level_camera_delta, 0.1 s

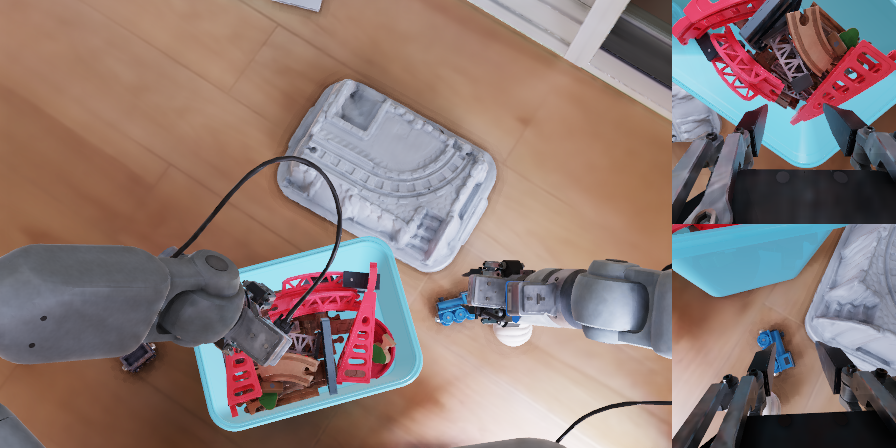R 193 1339 229, -46 87 20, 4 -20 98, 42. L -113 1260 170, 12 99 5, -60 11 -79, 56. Camera 1445, 0 97 24, 100 0 0

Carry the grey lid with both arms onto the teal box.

R500495517494516506501 L503497522503482495495
